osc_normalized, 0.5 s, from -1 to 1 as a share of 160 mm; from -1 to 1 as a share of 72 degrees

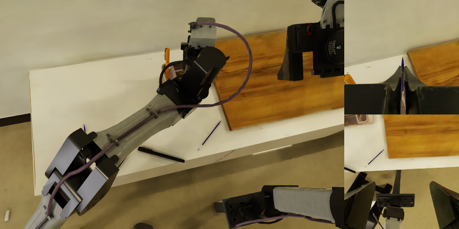R 271 -352 312, 47 0 -88, -1 -100 -1, 87. L 457 -193 171, 94 -29 -18, -27 -95 14, 3. Camera 65 18 737, 33 -16 -93, -19 -98 10

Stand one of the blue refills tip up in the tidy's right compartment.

[0.000, 0.000, 0.000, 0.000, 0.000, 0.000, -1.00, -0.002, 0.004, -0.019, 0.004, 0.001, 0.001, 1.00]
